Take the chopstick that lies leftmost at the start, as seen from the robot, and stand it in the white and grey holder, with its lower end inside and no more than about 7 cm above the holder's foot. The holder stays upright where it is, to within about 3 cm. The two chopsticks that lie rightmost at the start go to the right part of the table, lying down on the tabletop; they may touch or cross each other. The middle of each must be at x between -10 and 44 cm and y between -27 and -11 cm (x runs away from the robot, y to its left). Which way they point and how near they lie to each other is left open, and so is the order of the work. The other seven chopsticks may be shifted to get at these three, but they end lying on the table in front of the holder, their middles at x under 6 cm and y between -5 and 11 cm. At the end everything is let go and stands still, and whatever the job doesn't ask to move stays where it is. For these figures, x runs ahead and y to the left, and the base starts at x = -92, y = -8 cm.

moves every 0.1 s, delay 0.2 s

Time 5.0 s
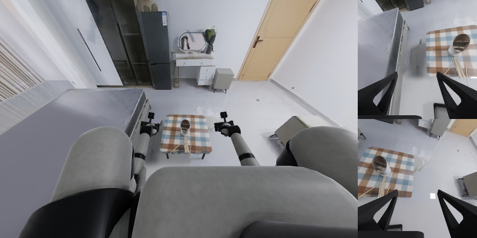C546 R592661385514566573598480500089e580606268 L448661385485567572597523499090e460606269

B517509500
B517509500
B518509500
B518509500
B518509500
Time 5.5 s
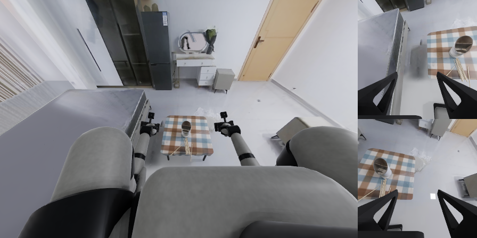C547 R584660381513566574598480501089e574605264 L440660379484567572597523501090e453605263

B517509500
B517509500
B517509500
B517509500
B517509500
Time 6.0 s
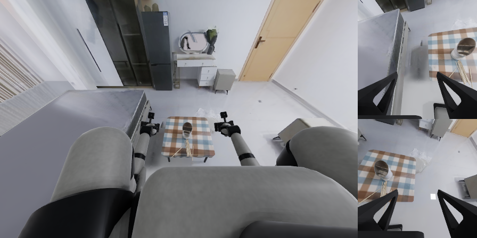C546 R584657385514566574598480500089e573603268 L440658385484567572597523500090e453602269

B517509500
B517508500
B517508500
B517508500
B517509500
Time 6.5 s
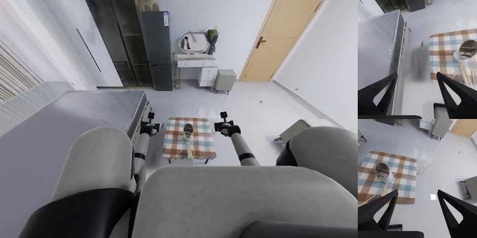C547 R585658381514566573598480499089e572604264 L441659381485567572597523499090e452603265

B517509500
B517509500
B517509500
B517509500
B517509500
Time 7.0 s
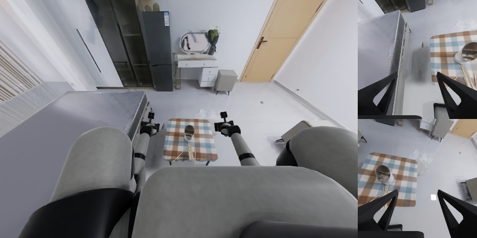C547 R588661382513566574598480502089e578607265 L444662379483567572597523501090e458607263

B517509500
B517509500
B517509500
B517509500
B517509500
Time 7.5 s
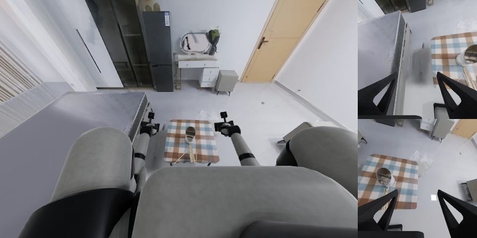C546 R586658387514566573598480500089e574604270 L442659387485567572597523500090e454604271

B517509500
B517509500
B517509500
B517509500
B517509500
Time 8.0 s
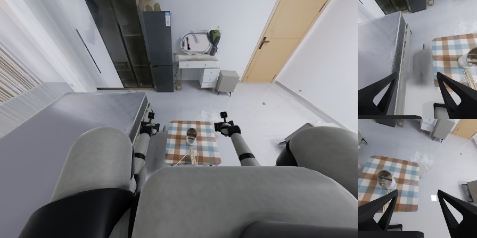C546 R585657386513566574598480501089e575602269 L441657385484567572597523501090e454602269

B517509500
B517509500
B517508500
B513506500
B508504500
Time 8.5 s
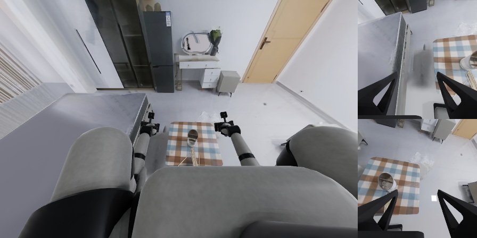C547 R586658385514566573598480500089e575604267 L442659384485567572597523500090e454603268

hold
hold
hold
hold
R497515501500501502460 L503505498499503500460
R494529502500503503460 L506510495498505499460
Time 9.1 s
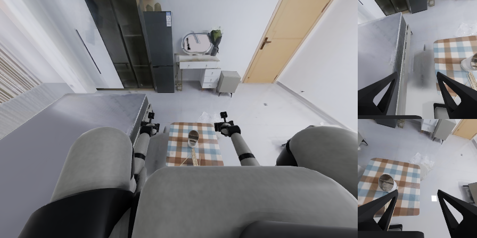C546 R587663383514566573598480500082e574608267 L444663383485567572597523499082e455608267

R492528502501503503460 L506512494497505499460
R490525504502502503469 L505514493497504499469
R492528506502503503485 L508516493498505499485
R491532505501503503500 L509517492498505499500
R491516505501502502500 L505513493498503500500
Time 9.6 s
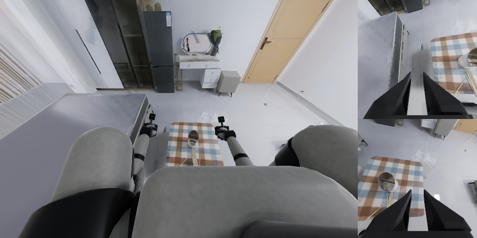C546 R585679383514568572599485496022e570607272 L447667382492569572597521492022e454608267

R491515507502502502500e485491521 L506516491497504500500
R492521510503502503500e481471548 L509518491497505499500
R485531504501501505500 L510522489497505499500
R482516508501500504500e481493527 L506515491498503500500
R486503512503499501500e486504511 L503511494
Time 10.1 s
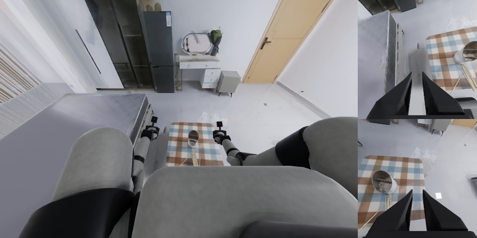C546 R585693382516569571599488490022e564602285 L450673380498571571597519484022e453609266

R485510509503499503500 L506516493498503500500
R490513507502501502500 L506512494498503500500
R490522503501501503500 L508519491497503499500
R492519504501501502500 L506517493498502499500
R492525501501502503500 L509522491497503499500
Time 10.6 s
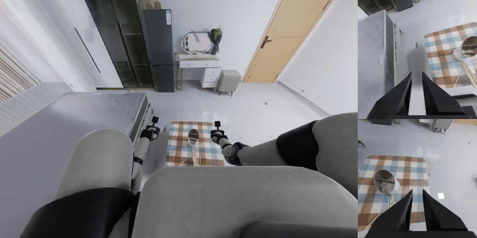C547 R582690386513567573599490491022e562596291 L453668378499571570596520481022e452607264

R493520503501502502500 L507517493498503499500
R495513504 L505513495
R493518501501501503500 L507517492498502499500
R494517502501502502500 L507513493498502499500
R492523502501502503500 L510519491497503498500
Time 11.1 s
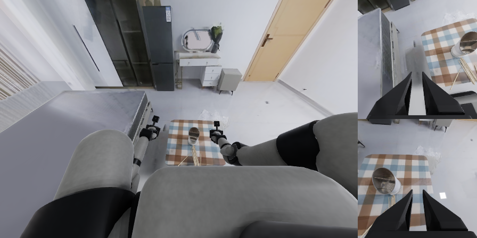C547 R579687385513567573599492489022e559594290 L454662375502572569596519478022e449605260

R492519504501502502500 L507517493498503499500
R492524502501502503500 L509521491498504499500
R494520503501502502500 L507517492498502499500
R495513503 L505513494
R493518501500501503500 L507516493498502499500
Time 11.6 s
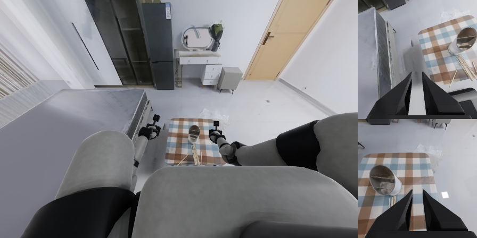C546 R572684388513567573599495487022e554591293 L452656375505573568595518474022e443601260

R494516503500502502500 L506513494498503499500
R492525501500502503500 L509519491497504498500
R493520503501502502500 L507517492497502499500
R492525501501502503500 L509521491497503499500
R493520503501502502500 L507516493498503499500
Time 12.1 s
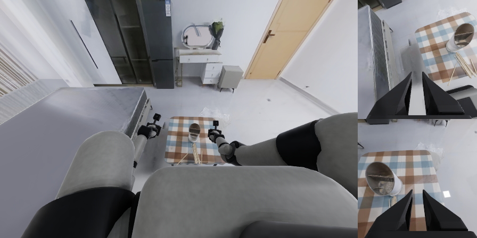C547 R575686387512567573599497485022e558593291 L459654371508575566594517470022e446602257

R495513504 L504513494
R493518501500500502500 L506516493498502499500
R495516503500501501500 L506513494
R492523501500501501500 L509519491498503498500
R492520503 L507516492498503498500
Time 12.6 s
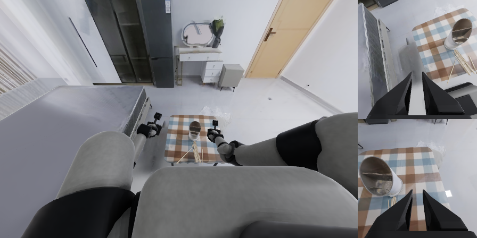C547 R574688386513567573599499483022e557595290 L462653369511576565593516466022e443604256

R491525501 L507521490497503499500
R494520503 L506515494498502500500
R494514503 L503511496
R492518500 L507515494498503499500
R493516503 L506512494498503499500
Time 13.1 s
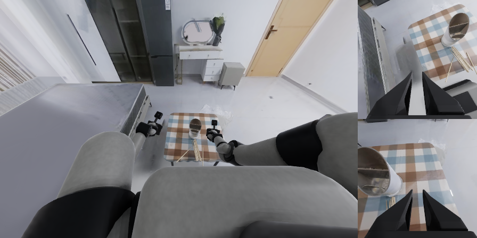C547 R574690387513567573598499483022e557597291 L465651367514577563591514462022e442605256

R491524501 L509518492498503499500
R493520503 L507514494499502499500
R490525501 L508519492497503498500
R492520503 L506514494498503499500
R493514503 L503511496
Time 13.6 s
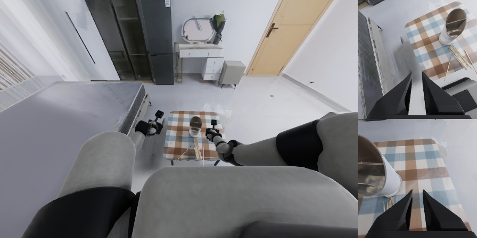C547 R568687385513567573598500482022e552594288 L464644361518577561590512458022e437601252

R492519501 L507514494498503499500
R492516503 L506512494498502499500
R490524501 L507517493498503499500
R492520503 L506513495499503499500
R491524502 L506517493498503499500
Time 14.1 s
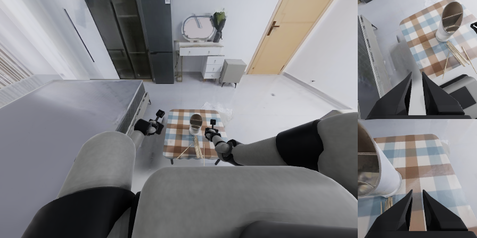C547 R567688389512567573599500484022e554595292 L468643361519578559589511456022e438602254

R493519503 L505512495
R491524501 L508520493498504499500
R493519503 L506515495499503500500
R490524502 L509521492498504499500
R492519503 L509515493498504499500
